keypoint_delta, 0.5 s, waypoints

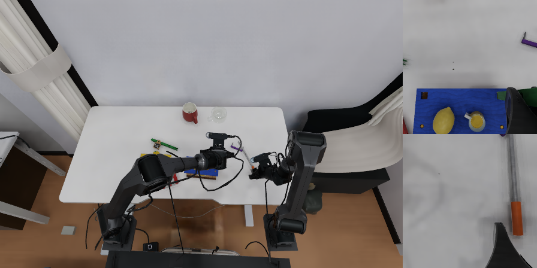R 266 1028 421, -24 85 48, 92 3 40, 34. L 65 893 456, 6 82 57, 100 0 -10, 12. Camera 1090, -1 85 52, 100 1 0

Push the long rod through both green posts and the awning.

R506511504509506498519502497 L500505498489500500513500498
